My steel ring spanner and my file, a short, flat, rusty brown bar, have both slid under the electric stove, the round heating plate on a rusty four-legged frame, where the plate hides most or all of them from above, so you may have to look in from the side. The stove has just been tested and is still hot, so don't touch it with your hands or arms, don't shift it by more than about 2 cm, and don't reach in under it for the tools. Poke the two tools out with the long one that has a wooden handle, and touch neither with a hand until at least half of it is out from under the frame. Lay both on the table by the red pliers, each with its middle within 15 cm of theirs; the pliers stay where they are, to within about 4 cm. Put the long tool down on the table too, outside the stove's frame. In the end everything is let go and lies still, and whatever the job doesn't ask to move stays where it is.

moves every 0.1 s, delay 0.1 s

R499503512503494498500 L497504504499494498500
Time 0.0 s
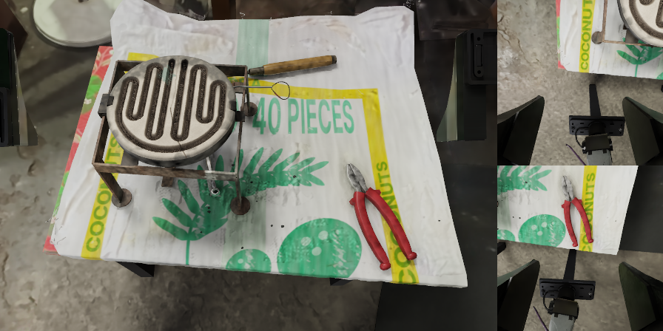C563 R566584306497589546600501504087 L429581301498587548600501503087

R498505523505488497500 L495508508498488496500
R495511535506482496500 L491514513497482495500
R492516543506477496500 L489519517496479494500
R490514537505480497500 L489516514496481495500
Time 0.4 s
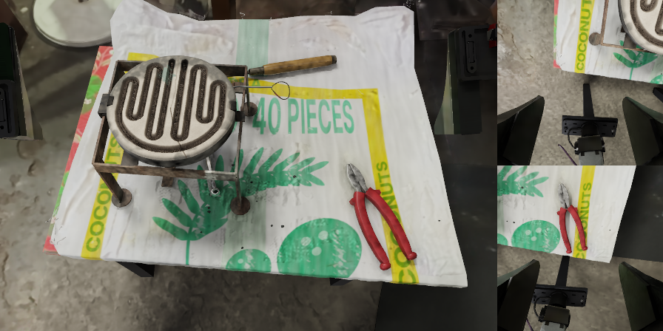C563 R566587313495587549599497515087 L429584304497589546599496513087

R489514538507478497500 L487517514496480495500
R487512540508477497500 L486517514496479495500
R488510536507479497500 L487515512496482496500
R487514540507478497500 L486518513495481495500
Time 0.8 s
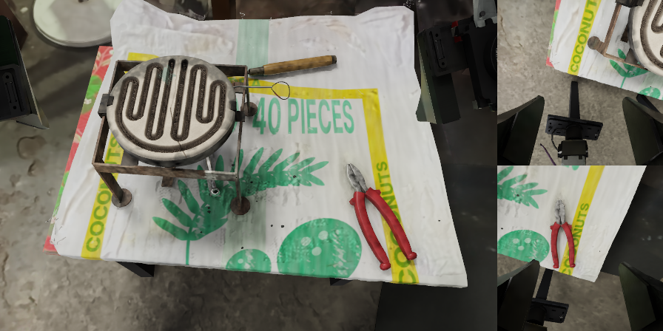C563 R565592324490586551594492532087 L426589308495591540595492530087

R486516541507477497500 L486519513495479495500
R487512535507479498500 L487515511496482496500
R485515536507478498500 L487516512496481496500
R485516538507477498500 L487517513496479496500
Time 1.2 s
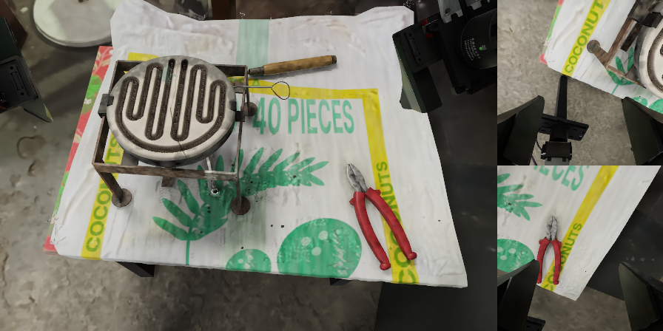C563 R563597334485584552587487547087 L424595311494594534589489545087

R485514534506480498500 L487514511497481497500
R484517536507479498491 L487516512496481496500
R483515539508477498491 L487516513496479496500
R484510535509479499494 L488514512497482497500
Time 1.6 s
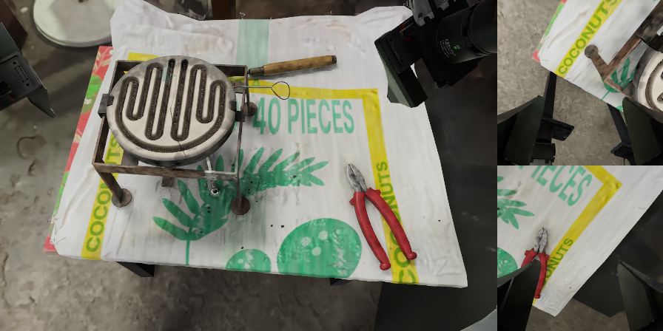C563 R561604343479583551577482561079 L422601314494596527579488560087

R483513537509478498493 L488514513497481497500
R482511540510477498494 L487513514497479497500
R482506536510480498500 L488511512497481497500
R481509538511479498493 L488514513496480497500
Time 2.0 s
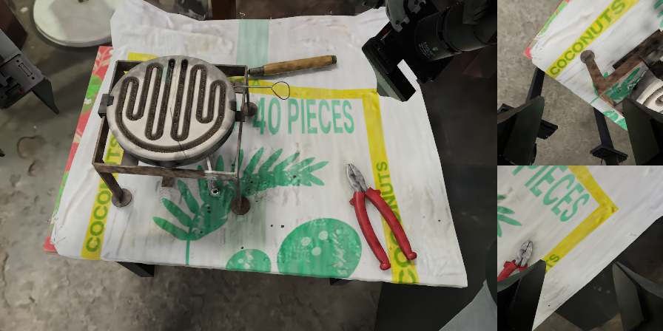C563 R558612352473583549565478573074 L420607318494597522568488573087

R481510539511478498493 L490515512496480496500
R482507536511480499500 L490513511497482497500
R481511538511479499493 L491515511496480496500
R479513537511477499493 L493517513496479496500
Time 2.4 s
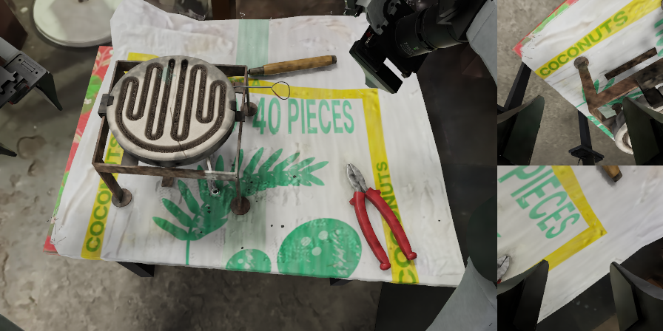C563 R556619361468581549552472581065 L418613321496599516555489583087

R479510535510479499500 L494514512496481497500
R477513535510478499493 L496517512496481496500
R476515535511478499494 L497518512496479495500
R477512532511480499500 L498515511496481496500
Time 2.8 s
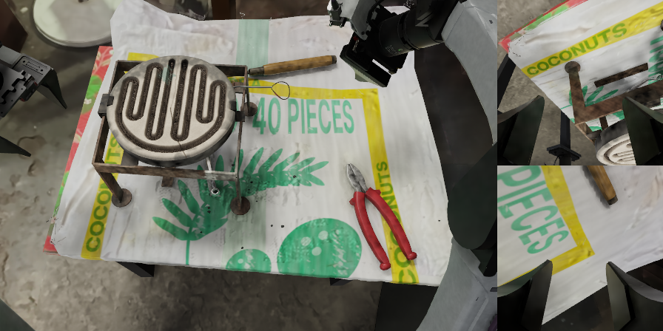C563 R553626370463580548536465586056 L418619325498599511539491592087

R476516531511479499493 L500518512495481495500
R474517533511478499493 L502520514495480494500
R476513530511480499495 L502517512496482495500
R474517529511479499494 L504519512495482495500
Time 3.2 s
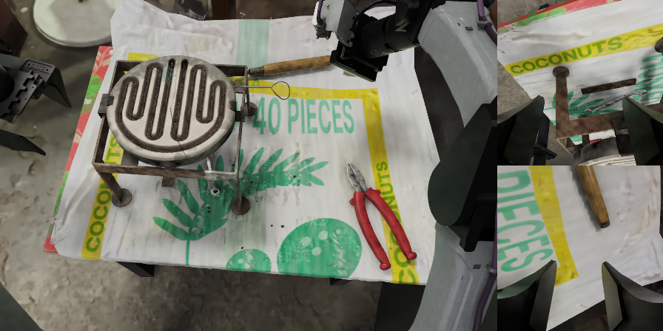C563 R548634378458578547520458589049 L418626329499600506523494597087

R472519526511478499494 L506520512495483494500
R474514525510480499500 L506517511495486494500
R474515521509482500500 L506515508496488494500
R475513517508483500500 L507510506497491495500
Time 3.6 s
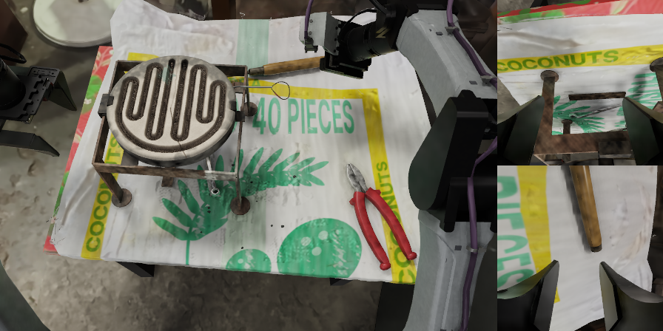C563 R544642384454577544505452588044 L418633332502600501509498600087

R476512514507485501500 L507506505497492495500
R477511513507486501500 L507507504497494495500
R480507510505489502500 L506506503497495496500
R482505509505490502500 L506504500497497496500
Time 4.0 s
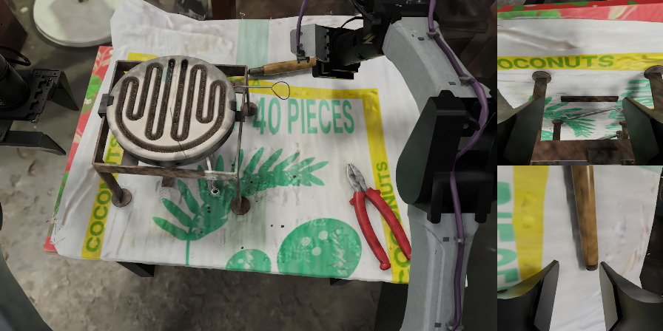C563 R541647387451576542495449586044 L419635333503600501503499600087

R483503509505491502500 L506501500498498497500
R483504507504492503500 L506500500498498497500
R482505507503492503500 L506500500498499497500
R482506507503492503500 L506500500498499497500
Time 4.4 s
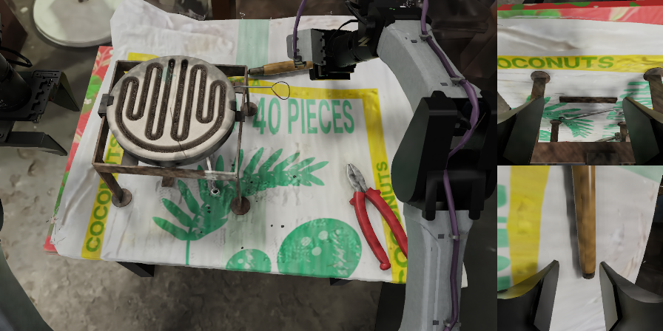C563 R539649389450576542491447584044 L419635334503600501501499600087

R482506506503492503500 L506501498498499497500
R484505503502493503500 L505501496497500497500
R486502503502494503500 L505500495497500498500
R487500503502495503500 L504500495497500498500
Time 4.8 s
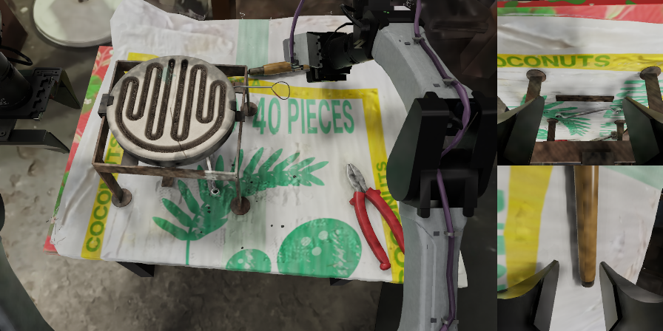C563 R538650389450576541488446584044 L419635334505600501501499600087

R487499503502495504500 L503499495
R487499503502495504500 L501499496
R487499503502495504500 L500500498
R489500502501496503500
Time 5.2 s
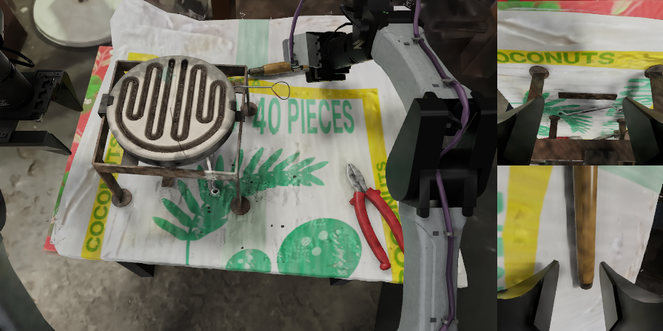C563 R537650390448575541487445583044 L420635333506600499501501600087

R493500501501498502500
R496499500
hold
hold
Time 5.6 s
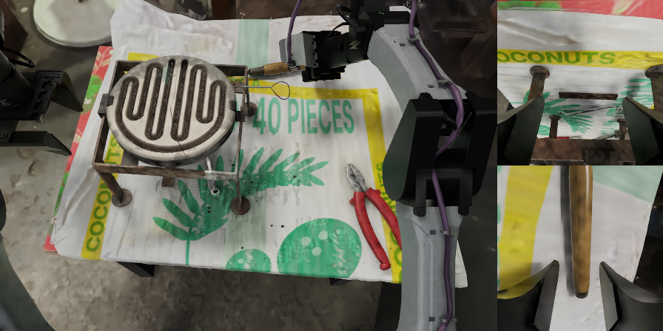C563 R534650391445573541486444581044 L420635333506600499501501600087

R501501498
R502501498
R502501498
R501501498
R501501498
hold
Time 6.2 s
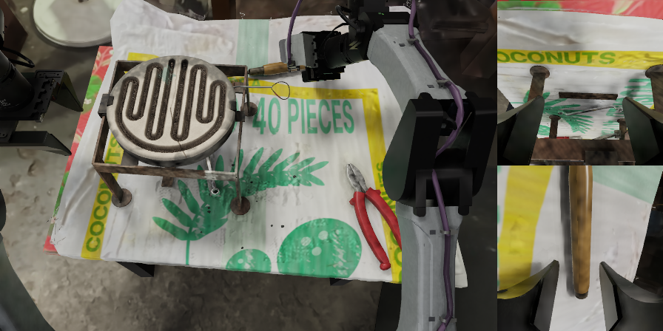C563 R534651390445573541486444582044 L420635333506600499501501600087

R501498500
R501496501
R501496501
R501496501
R501496501
R501496501
R501496501
R501496501
R501496501
R498499504501499500495
R495502506501498500495
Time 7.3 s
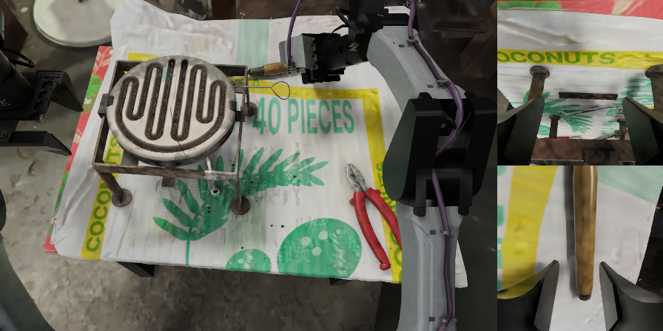C563 R534651390445573540486445582043 L420635333506600499501501600087

R492505510501497500493
R489514509500497500500
R488529503496497500500
R488539498493498500500
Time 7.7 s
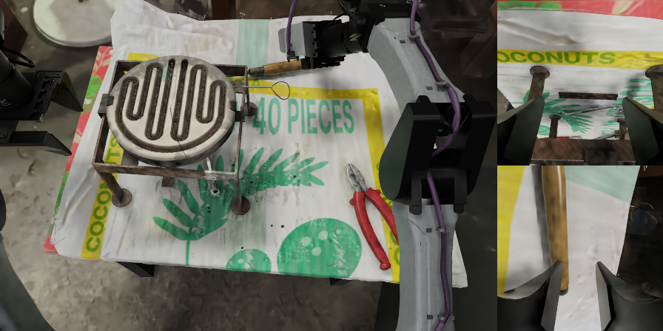C563 R533646395445570545486439578037 L420635333506600499501501600087

R490535498494498500500
R493530498495498500500
R495525498496499500500
R496524498496499500500
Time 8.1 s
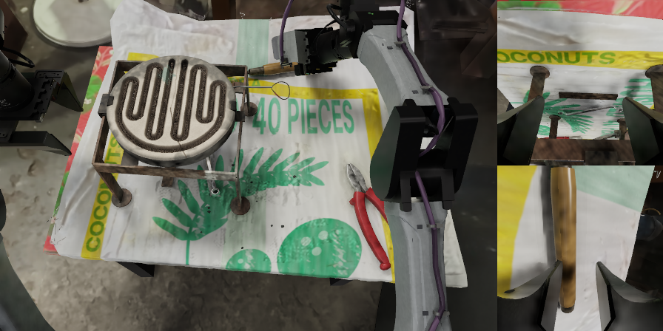C563 R531651396444571543485440578037 L420635333506600499501501600087

R496525497496499500494
R496527497496499500494
R496527497496499500487
R496528497496499500491
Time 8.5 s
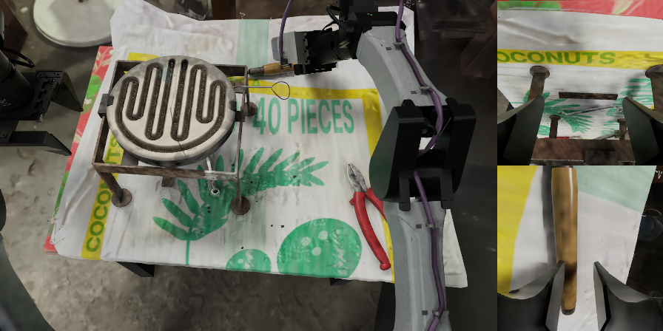C563 R530652396444571543485440579028 L420635333506600499501501600087

R497528497496499500472
R497528497496499500477
R497527496496499500490
R497526495495499500500
